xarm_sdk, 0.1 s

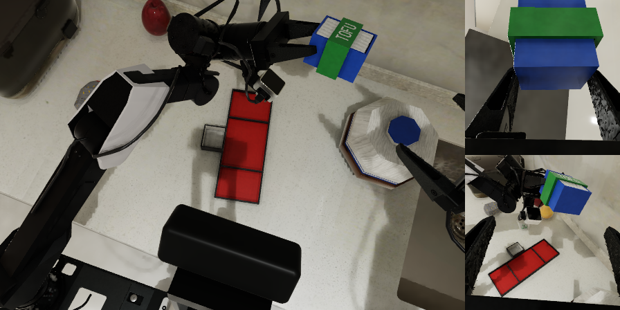R 358 -179 427, 53 84 -10, 84 -53 -6, 96. L 471 -23 373, 2 -89 46, 91 -17 -37, 58. Camera 156 0 781, 27 8 -96, 32 -95 1
right.set_servo_cartesian([358.0, -178.8, 426.8, -147.4, -83.4, 25.2])
right.set_gripper_position(809)
left.set_servo_cartesian([471.3, -23.0, 372.9, -39.2, 54.0, -134.1])
left.set_gripper_position(490)

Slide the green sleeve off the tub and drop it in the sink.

right.set_servo_cartesian([393.9, -162.6, 414.2, -138.2, -83.7, 22.2])
right.set_gripper_position(802)
left.set_servo_cartesian([468.9, -20.0, 382.4, -27.8, 58.5, -123.7])
left.set_gripper_position(371)
